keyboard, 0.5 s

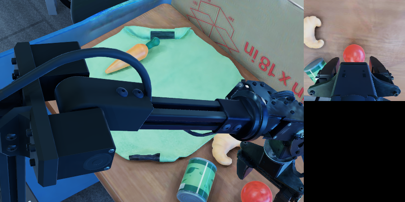R 154 526 246, 1 100 1, 68 0 -73, 50. Camera 590, 0 80 59, 100 0 0

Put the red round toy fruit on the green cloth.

> f21 s1
